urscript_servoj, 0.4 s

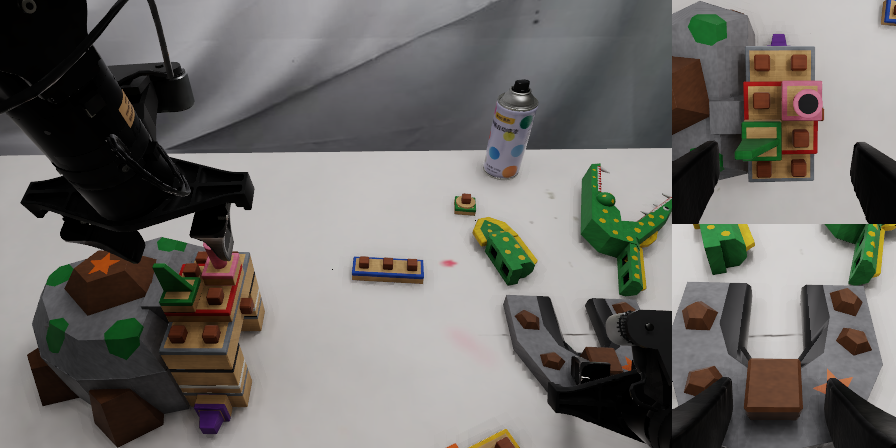R joints 27 91 -3 36 -47 -6, 261 -274 38, 76 -7 -64, -9 -100 1, 52. L joints -32 91 -76 3 68 -30, 296 135 205, 24 -4 -97, -4 -100 4, 75. Camera 27 -15 471, 73 4 -68, 0 -100 -5
servoj([0.4658, 1.5943, -0.0456, 0.6218, -0.8245, -0.0978]) # right
rq_move(122) # right
servoj([-0.5656, 1.5878, -1.3219, 0.0527, 1.1812, -0.5190]) # left
rq_move(65) # left

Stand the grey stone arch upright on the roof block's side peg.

servoj([0.3904, 1.6658, -0.0799, 0.5012, -0.8677, -0.0385]) # right
rq_move(147) # right
rq_move(64) # left
